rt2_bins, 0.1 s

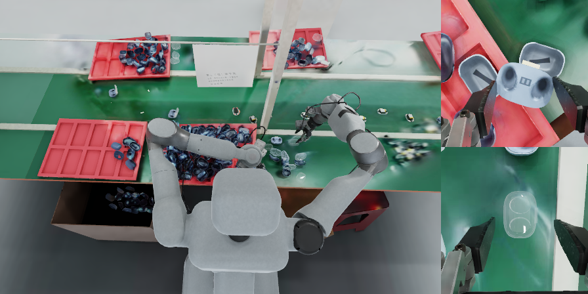R 572 -341 48, 1 26 -96, 100 1 1, 61. L 381 -107 75, 26 -18 -95, -56 -83 0, 55. Camera -140 47 1247, 47 2 -88, 4 -100 0

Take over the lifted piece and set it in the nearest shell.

0 128 129 123 128 128 128 103 129 123 126 128 128 128 150
